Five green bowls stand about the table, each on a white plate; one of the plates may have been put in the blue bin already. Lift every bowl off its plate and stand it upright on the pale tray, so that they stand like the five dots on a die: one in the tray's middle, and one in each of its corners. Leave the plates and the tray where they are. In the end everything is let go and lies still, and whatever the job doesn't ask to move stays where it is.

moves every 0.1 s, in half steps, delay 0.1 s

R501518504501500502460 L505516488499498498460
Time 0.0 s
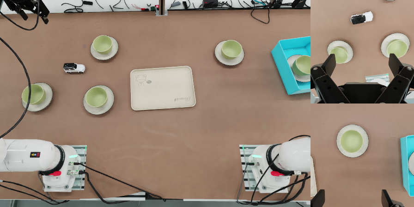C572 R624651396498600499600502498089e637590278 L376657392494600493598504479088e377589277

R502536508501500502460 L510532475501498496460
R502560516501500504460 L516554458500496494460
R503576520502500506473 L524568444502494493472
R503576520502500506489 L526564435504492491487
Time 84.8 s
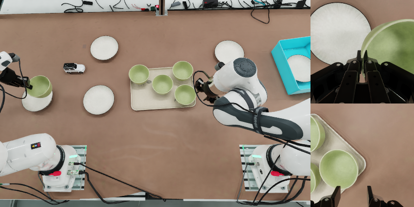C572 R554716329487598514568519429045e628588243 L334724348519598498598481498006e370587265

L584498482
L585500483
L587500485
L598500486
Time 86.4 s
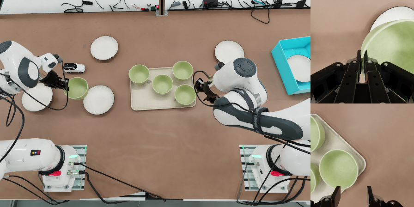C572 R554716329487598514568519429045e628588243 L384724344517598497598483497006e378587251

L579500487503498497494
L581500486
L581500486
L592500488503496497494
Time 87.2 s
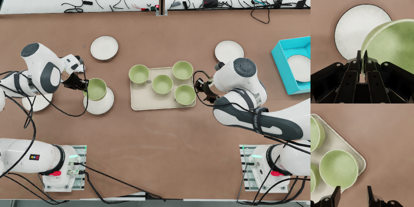C572 R554716329487598514568519429045e628588243 L408724342517599499598483497006e380587249

L579502495
L584502498
L592504502
L602508504
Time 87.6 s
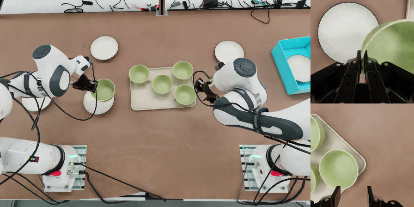C572 R554716329487598514568519429045e628588243 L419723340517599500599483497006e381587249

L590512503498498494494
L594514504497498495494
L596516503497496495494
L606514502497496495494
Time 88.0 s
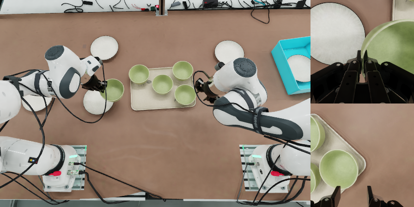C572 R554716329487598514568519429045e628588243 L431722340517599501599483497006e383587251

L592514502497498495494
L594520502495498495494
L594526504495498495494
L602530504495498497494
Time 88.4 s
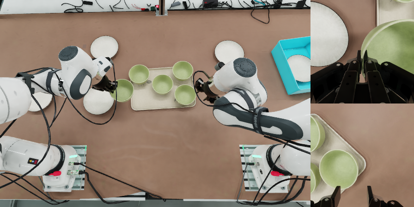C572 R554716329487598514568519429045e628588243 L444722339518598501598482497006e385587256

L586528504
L580548503
L571568504
L571584504
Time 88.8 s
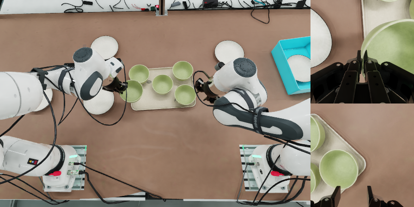C572 R554716329487598514568519429045e628588243 L455725339517598501598483498006e388588263

L558572501495498497494
L546578502495498495494
L530576502495500495494
L519574503
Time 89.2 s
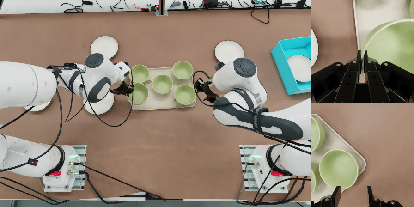C572 R554716329487598514568519429045e628588243 L461734339517598501598483498006e392590275

L515568502
L514552505
L514544505
L513538503
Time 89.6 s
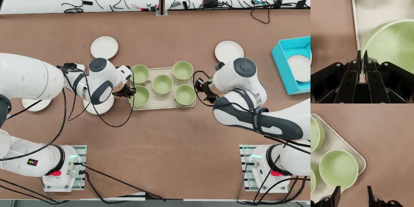C572 R554716329487598514568519429045e628588243 L461742339518598500598482497006e394593283

L511536503
L511536501
L511536501
L511536501
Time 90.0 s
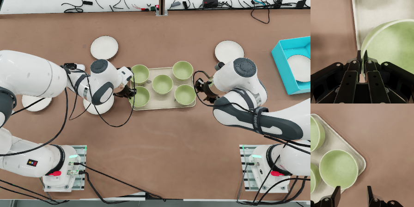C572 R554716329487598514568519429045e628588243 L462745339518598500598482497006e395594287

L511536501
L511532501
L508526500
L508520500
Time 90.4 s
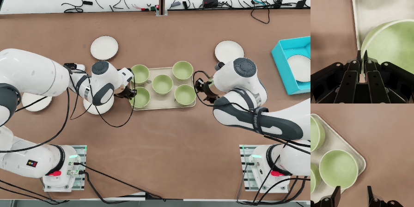C572 R554716329487598514568519429045e628588243 L462748339518598500598482497006e396596289

L508516500
L509516502
L508514500
L506514500
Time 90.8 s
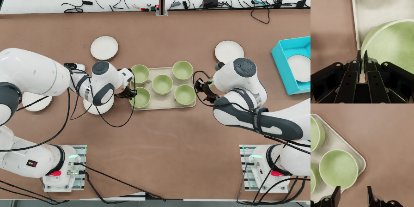C572 R554716329487598514568519429045e628588243 L462749339518598500598482498006e396596290

L506512500
L504508501
hold
hold
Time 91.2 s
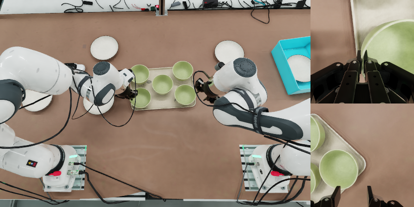C572 R554716329487598514568519429045e628588243 L463751339519598499598481498006e397597292

hold
L497498497
L497498497
L497498497
L497498497
L497498497
L497498497
L497498497
L497498497
L498498499
L498498499
L498498499
L498498499
L498498499
L496498499
L496498499500500500539
L496498499500500500539
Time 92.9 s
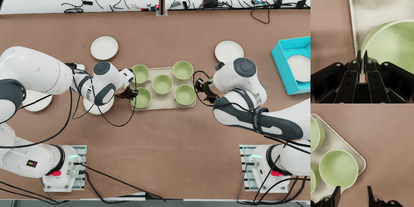C572 R554716329487598514568519429045e628588243 L463751339519598499598481498006e397597292

L493486498500500500539
L491474498500500500528
L487450497500500500516
L480428495
